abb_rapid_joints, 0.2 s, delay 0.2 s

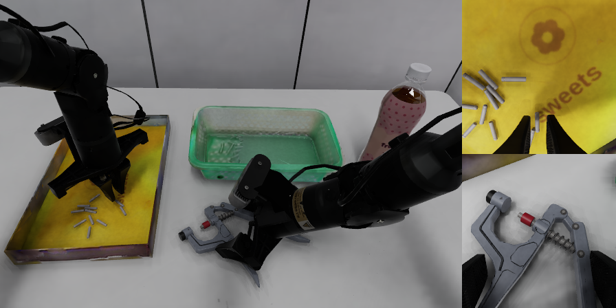R joints 33 117 -46 -59 -27 30, 299 -9 20, 27 66 -70, 92 -38 -1, 84. L joints -18 116 -75 1 53 -70, 360 200 35, -1 1 -100, 79 -61 -2, 12. Camera 15 2 445, 73 0 -68, 1 -100 1
T_ROB_R: MoveAbsJ [32.8,117.3,-46.0,-59.3,-27.3,29.7], vmax, fine, tool0;
T_ROB_R: g_MoveTo 83.8;
T_ROB_L: MoveAbsJ [-17.6,115.7,-75.3,1.3,53.3,-70.2], vmax, fine, tool0;
T_ROB_L: g_MoveTo 11.5;

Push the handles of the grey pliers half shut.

T_ROB_R: MoveAbsJ [32.8,117.0,-45.5,-60.3,-26.3,30.6], vmax, fine, tool0;
T_ROB_R: g_MoveTo 99.1;
T_ROB_L: g_MoveTo 10.7;
